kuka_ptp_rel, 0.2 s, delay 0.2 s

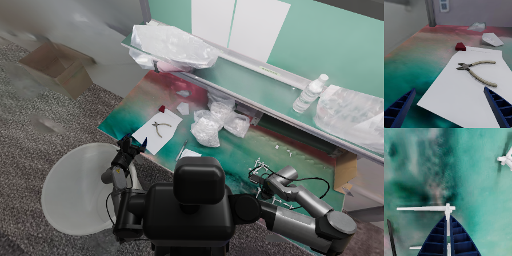R joints 76 -85 -51 -144 105 -62 62, 131 -410 30, 3 -3 -100, 85 -52 4, 4. L joints 9 13 27 -120 -114 -50 -42, 434 313 82, 92 -28 -27, -29 -96 0, 102. Camera -96 1 1185, 48 -1 -88, 0 -100 1

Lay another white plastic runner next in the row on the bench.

R: PTP_REL {A1 -0.03, A2 -0.01, A3 0.04, A4 -0.11, A5 0.11, A6 -0.02, A7 0.19}
R: GRIP(0.0)
